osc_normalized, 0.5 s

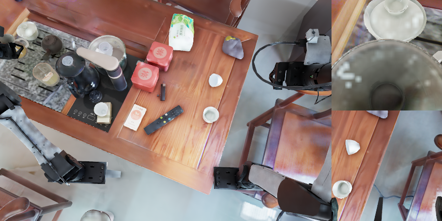R 273 -353 316, 47 -1 -88, 2 -100 2, 98. L 522 686 32, 73 -7 -68, -8 -100 1, 76. Camera -6 -11 819, 31 0 -95, 4 -100 1

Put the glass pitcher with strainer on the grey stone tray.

[0.000, 0.000, 0.000, 0.000, 0.000, 0.000, -1.00, -0.003, 0.001, -0.072, 0.000, 0.000, 0.000, -0.42]
